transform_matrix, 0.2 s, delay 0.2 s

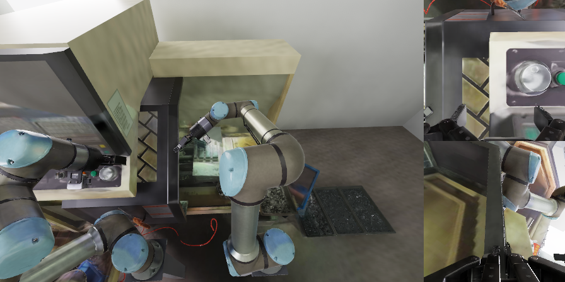R 417 138 636, -54 77 -36, -56 0 83, 8. L 258 340 762, 49 -2 -87, 2 100 -1, 88. Camera -108 -28 1266, 68 -2 -74, -4 -100 -1
right matrix: -0.634 -0.558 -0.536 0.417 -0.643 -0.005 0.766 0.138 -0.430 0.830 -0.355 0.636; gripper: 0.008
left matrix: -0.870 0.016 0.493 0.258 0.008 1.000 -0.019 0.340 -0.494 -0.012 -0.870 0.762; gripper: 0.088

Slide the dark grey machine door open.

right matrix: -0.634 -0.557 -0.537 0.417 -0.644 -0.005 0.765 0.167 -0.429 0.831 -0.355 0.636; gripper: 0.000
